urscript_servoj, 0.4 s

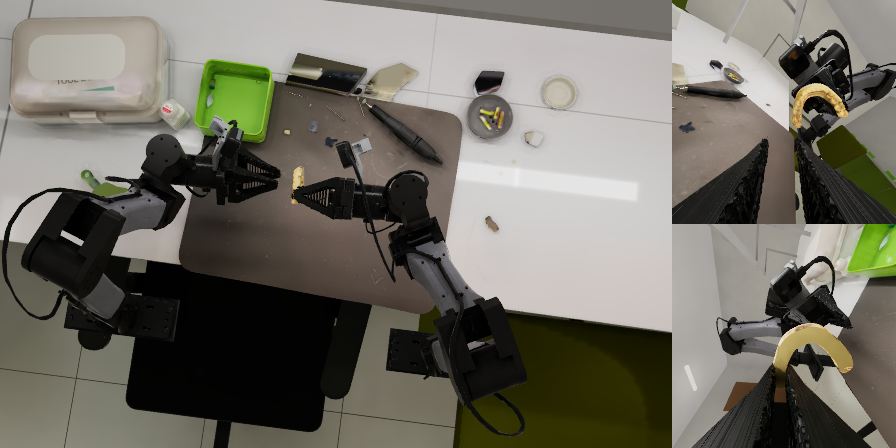R joints 27 86 33 50 -64 80, 237 -15 227, -2 100 -3, 14 -3 -99, 11. L joints -20 102 31 66 68 -36, 271 43 162, 3 -100 -3, -75 -4 66, 32. Camera 49 -103 1337, 13 2 -99, 13 -99 0
servoj([0.4752, 1.4986, 0.5770, 0.8792, -1.1176, 1.3954]) # right
rq_move(224) # right
servoj([-0.3527, 1.7859, 0.5340, 1.1560, 1.1805, -0.6227]) # left
rq_move(167) # left

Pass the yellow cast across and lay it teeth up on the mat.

servoj([0.4881, 1.5493, 0.5483, 1.0195, -1.0813, 1.4273]) # right
rq_move(255) # right
servoj([-0.3679, 1.8112, 0.5491, 1.2136, 1.1836, -0.6518]) # left
rq_move(168) # left
